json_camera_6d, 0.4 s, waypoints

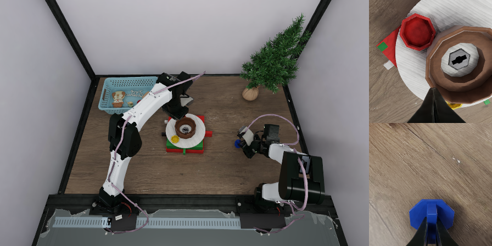R 272 104 1017, -45 -1 89, 71 -60 36, 7. L -35 -22 958, 7 48 87, 78 52 -35, 0. Camera 952, -2 -52 -85
{"right": {"position": [0.272, 0.104, 1.017], "rotation": [-0.533, -0.799, -0.277, 0.714, -0.601, 0.360], "gripper": 0.007}, "left": {"position": [-0.035, -0.022, 0.958], "rotation": [0.621, -0.708, 0.336, 0.780, 0.519, -0.349], "gripper": 0.000}}

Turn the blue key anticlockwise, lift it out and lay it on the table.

{"right": {"position": [0.271, 0.103, 1.017], "rotation": [-0.535, -0.796, -0.283, 0.712, -0.605, 0.357], "gripper": 0.000}, "left": {"position": [-0.032, -0.031, 0.964], "rotation": [0.620, -0.734, 0.277, 0.777, 0.526, -0.347], "gripper": 0.000}}
